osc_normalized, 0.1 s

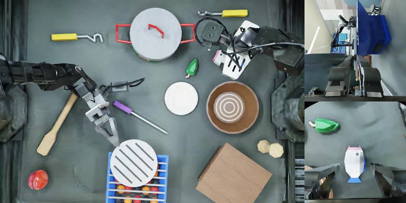R 151 -235 46, 4 7 -100, 91 -42 0, 64. L -91 89 99, -82 -58 0, 0 0 -100, 6. Camera -2 -3 844, 3 -1 -100, 0 -100 1

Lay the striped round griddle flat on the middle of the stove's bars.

[0.000, -0.001, 0.002, 0.000, 0.000, 0.000, -0.99, 0.000, -0.001, -0.008, -0.002, -0.005, -0.003, 1.00]
